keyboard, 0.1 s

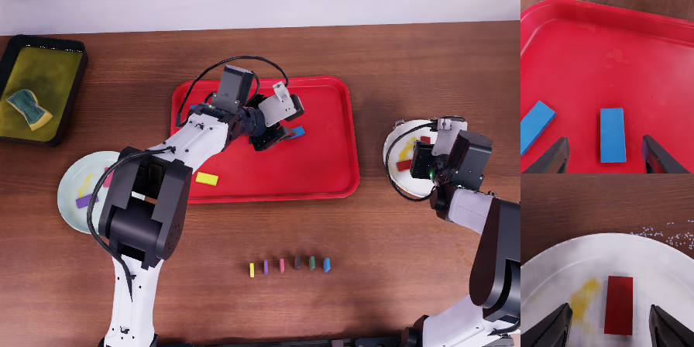R 361 860 397, 5 65 76, 100 1 -8, 46. L 58 852 445, 71 65 27, 33 4 -94, 46. Camera 902, 0 93 36, 100 0 0

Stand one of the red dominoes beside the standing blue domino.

R> f2 x1 L> f2
